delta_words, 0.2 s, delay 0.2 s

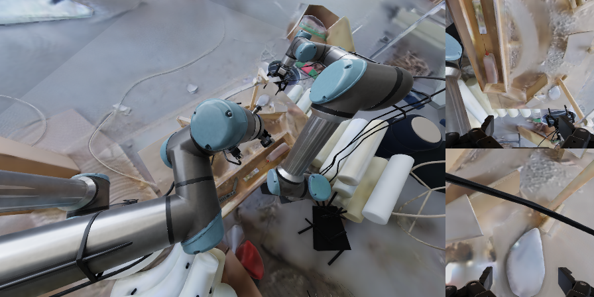R 392 679 646, -20 93 -32, -84 0 54, 88. L 168 391 212, 53 74 41, -61 0 79, 88. Camera 765, 8 95 31, 100 -9 0

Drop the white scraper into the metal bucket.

R left 10 down 60 near 8 ccw 2 close 1 L right 0 close 1
